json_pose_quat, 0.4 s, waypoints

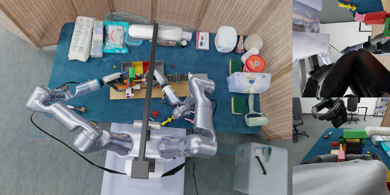R 376 42 169, -11 96 -26, 99 12 0, 14, tips -10 102 112, -23 123 133, -28 81 85, -45 82 78, -63 85 73. L 296 128 231, -50 -86 -13, 87 -49 -4, 13, tips -6 94 115, 14 113 144, 16 84 79, 34 89 74, 51 87 66. Camera -70 -10 1304, 29 3 -96, 9 -100 0
{"right": {"position": [0.376, 0.042, 0.169], "rotation": [0.456, -0.526, -0.593, -0.406], "gripper": 0.014, "thumb": [-0.010, 0.102, 0.112], "index": [-0.023, 0.123, 0.133], "middle": [-0.028, 0.081, 0.085], "ring": [-0.045, 0.082, 0.078], "little": [-0.063, 0.085, 0.073]}, "left": {"position": [0.296, 0.128, 0.231], "rotation": [0.318, 0.643, 0.389, -0.577], "gripper": 0.013, "thumb": [-0.006, 0.094, 0.115], "index": [0.014, 0.113, 0.144], "middle": [0.016, 0.084, 0.079], "ring": [0.034, 0.089, 0.074], "little": [0.051, 0.087, 0.066]}}

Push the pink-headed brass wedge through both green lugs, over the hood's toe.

{"right": {"position": [0.376, 0.041, 0.169], "rotation": [0.456, -0.526, -0.593, -0.405], "gripper": 0.000}, "left": {"position": [0.314, 0.122, 0.228], "rotation": [0.274, 0.757, 0.330, -0.493], "gripper": 0.011}}
